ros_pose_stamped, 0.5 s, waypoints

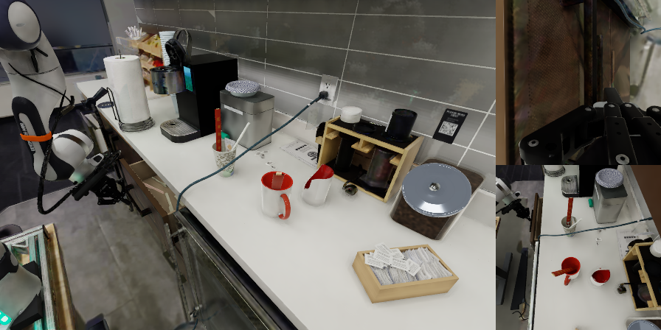R 320 271 74, 50 -32 -80, -85 0 -53, 0. Camera 245 -581 722, 52 65 -55, 78 -62 1
pose: {position: {x: 0.3204, y: 0.2715, z: 0.0742}, orientation: {x: -0.641, y: 0.700, z: -0.302, w: 0.083}}
gripper: {position: 0.0000}

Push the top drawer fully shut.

pose: {position: {x: 0.4128, y: 0.2828, z: 0.0674}, orientation: {x: -0.649, y: 0.694, z: -0.302, w: 0.081}}
gripper: {position: 0.0001}
